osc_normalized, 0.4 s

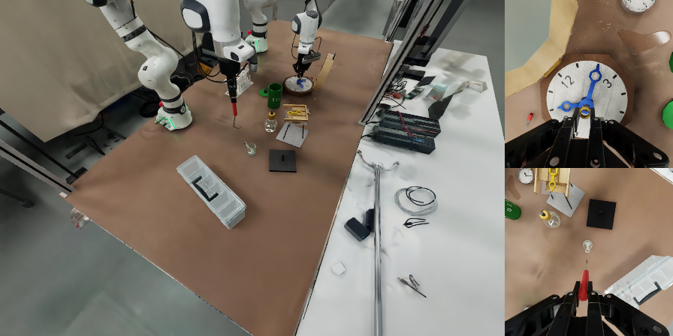R 447 -564 359, 0 0 -100, 57 -82 0, 16. L 499 157 93, 0 0 -100, -60 -80 0, 21. Camera 852 -1125 857, -29 49 -82, 88 48 -2

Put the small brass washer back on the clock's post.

[0.000, 0.000, 0.000, 0.000, 0.000, 0.000, 1.00, 0.001, 0.003, -0.086, 0.000, 0.000, 0.000, 1.00]
